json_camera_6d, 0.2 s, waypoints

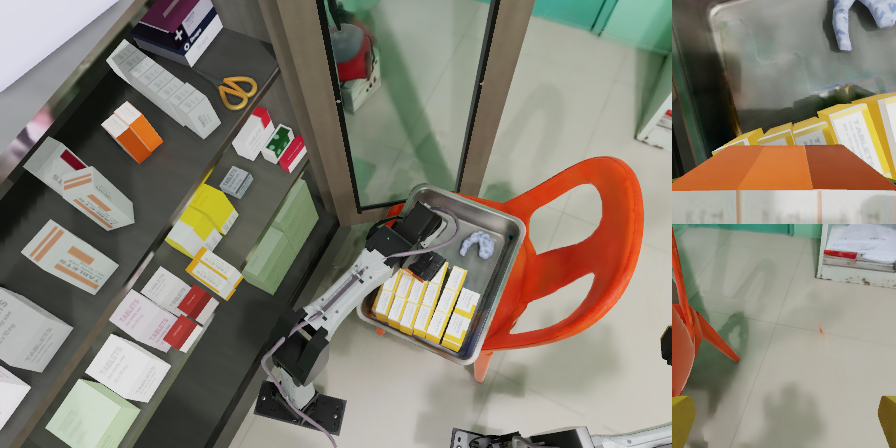R 648 195 882, 23 -55 80, 97 17 -16, 94. L 183 62 1150, 34 7 94, 75 58 -32, 82. Camera 1251, -11 -39 -91
{"right": {"position": [0.648, 0.195, 0.882], "rotation": [0.054, -0.817, -0.574, 0.973, 0.173, -0.155], "gripper": 0.094}, "left": {"position": [0.183, 0.062, 1.150], "rotation": [0.563, -0.813, -0.147, 0.753, 0.578, -0.316], "gripper": 0.082}}

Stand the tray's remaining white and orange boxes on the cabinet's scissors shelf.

{"right": {"position": [0.648, 0.194, 0.881], "rotation": [0.053, -0.817, -0.574, 0.973, 0.172, -0.155], "gripper": 0.094}, "left": {"position": [0.184, 0.062, 1.150], "rotation": [0.562, -0.813, -0.148, 0.753, 0.578, -0.316], "gripper": 0.079}}
